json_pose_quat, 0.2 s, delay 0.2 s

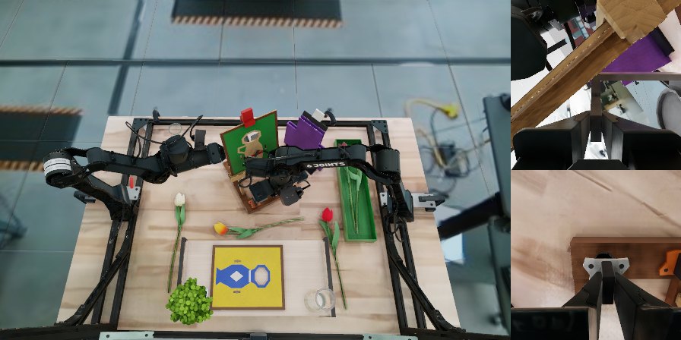R 71 -57 65, 6 3 -100, -46 89 0, 8. L 154 79 198, 36 -93 -7, 42 23 -88, 10. Camera -311 7 1040, 42 1 -91, 1 -100 0
{"right": {"position": [0.071, -0.057, 0.065], "rotation": [0.033, -0.239, 0.970, 0.009], "gripper": 0.008}, "left": {"position": [0.154, 0.079, 0.198], "rotation": [0.283, 0.047, 0.731, -0.619], "gripper": 0.010}}

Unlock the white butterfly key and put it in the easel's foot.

{"right": {"position": [0.071, -0.056, 0.059], "rotation": [0.032, -0.239, 0.970, 0.009], "gripper": 0.000}, "left": {"gripper": 0.000}}
